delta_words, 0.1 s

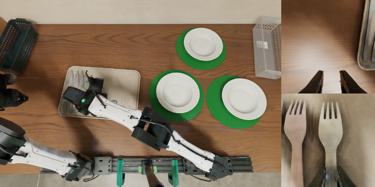R -199 767 249, -4 87 48, 99 8 -7, 14. L -490 663 204, 25 93 27, 97 -26 1, 22. Camera 785, 1 95 33, 100 -1 0

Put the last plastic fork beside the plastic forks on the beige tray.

R left 5 up 4 away 6 tipaway 1 cw 1 tipleft 1 close 6 L right 0 tipaway 0 close 1
